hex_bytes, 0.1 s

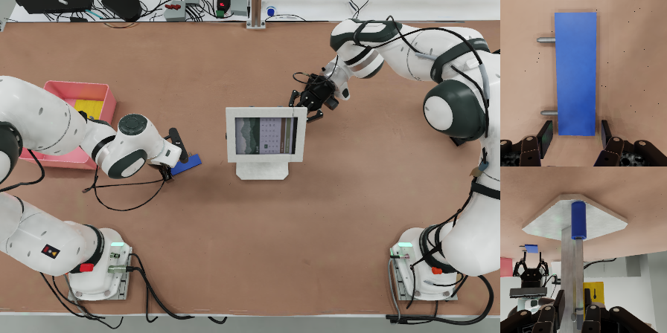R 140 892 503, -68 35 -65, 69 1 -72, 27. L -301 1024 372, 0 100 0, 43 0 -90, 58. Camera 1036, 0 93 36, 100 0 0

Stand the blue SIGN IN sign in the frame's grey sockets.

7D17F975980E81F7F1B4A800800800800800800CD0
